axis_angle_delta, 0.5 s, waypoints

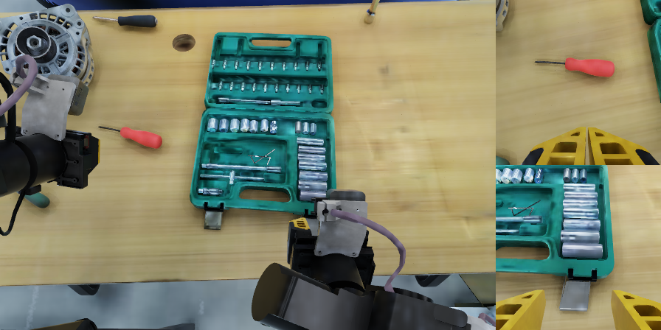R 178 -98 91, 77 -2 -64, -4 -100 -1, 45. L 284 242 146, 57 -12 -81, -18 -98 2, 0. Camera 67 2 578, 40 1 -92, 0 -100 -1

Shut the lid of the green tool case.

right position: 8.0 -1.0 0.0; rotation: -0.24 0.97 0.10 6.7; gripper: 4.4
left position: 6.0 -3.0 -1.0; rotation: -0.42 -0.42 -0.81 16.7
